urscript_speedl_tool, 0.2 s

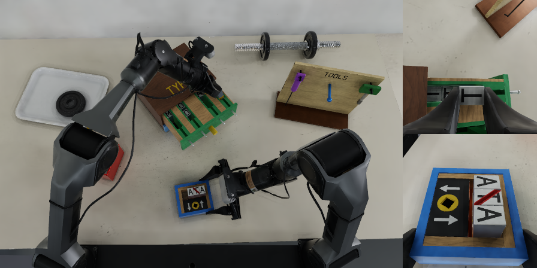R 23 845 163, -80 57 -16, -20 0 98, 88. L 39 723 442, 64 76 8, 53 -37 -76, 22. Camera 865, 0 92 38, 100 -1 0

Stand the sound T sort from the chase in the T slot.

speedl(in_tool([0.002, 0.000, 0.002, 0.00, 0.00, 0.00]), a=5) # right
rq_move(70) # right
speedl(in_tool([-0.001, 0.004, 0.007, 0.22, -0.06, 0.08]), a=5) # left
rq_move(227) # left
